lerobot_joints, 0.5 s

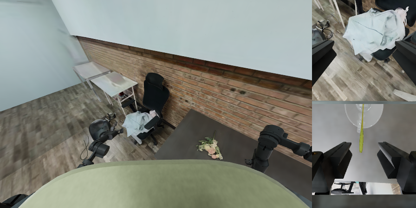R joints -91 12 67 -119 59 97 -21, 216 -629 199, -22 -33 -92, 83 -56 0, 40. L joints -79 -90 106 -99 18 43 -22, 593 396 147, 74 -2 -67, -1 -100 1, 78. Torso joints 341. Base. Camera 120 0 933, 73 1 -69, -1 -100 -2
{"right_j1.pos": -91.3, "right_j2.pos": 11.6, "right_j3.pos": 67.1, "right_j4.pos": -119.0, "right_j5.pos": 58.8, "right_j6.pos": 96.9, "right_j7.pos": -21.3, "right_grip.pos": 52, "left_j1.pos": -79.2, "left_j2.pos": -90.3, "left_j3.pos": 105.6, "left_j4.pos": -99.3, "left_j5.pos": 18.3, "left_j6.pos": 43.3, "left_j7.pos": -21.8, "left_grip.pos": 100, "t1.pos": 341.4, "forward.pos": 0.0, "left.pos": 0.0, "turn_left.pos": 0.0}

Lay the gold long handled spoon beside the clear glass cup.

{"right_j1.pos": -94.8, "right_j2.pos": 13.8, "right_j3.pos": 66.2, "right_j4.pos": -114.3, "right_j5.pos": 55.5, "right_j6.pos": 92.3, "right_j7.pos": -21.2, "right_grip.pos": 44, "left_j1.pos": -79.2, "left_j2.pos": -90.3, "left_j3.pos": 105.6, "left_j4.pos": -99.5, "left_j5.pos": 18.3, "left_j6.pos": 43.4, "left_j7.pos": -21.8, "left_grip.pos": 100, "t1.pos": 341.4, "forward.pos": 0.0, "left.pos": 0.0, "turn_left.pos": 0.0}
